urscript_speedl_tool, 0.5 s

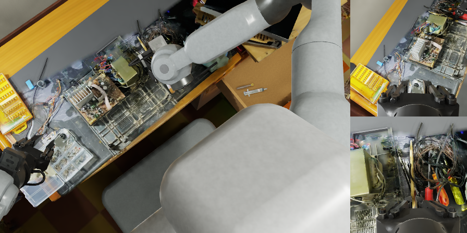R -45 1253 367, -14 97 22, 85 0 53, 10. L -326 1064 132, 10 86 50, 90 13 -41, 31. Camera 1266, 0 98 18, 100 0 0

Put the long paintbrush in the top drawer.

speedl(in_tool([-0.015, 0.001, -0.057, 0.00, 0.00, 0.00]), a=5) # right
rq_move(255) # right
speedl(in_tool([0.000, 0.000, 0.000, 0.00, 0.00, 0.00]), a=5) # left
rq_move(165) # left
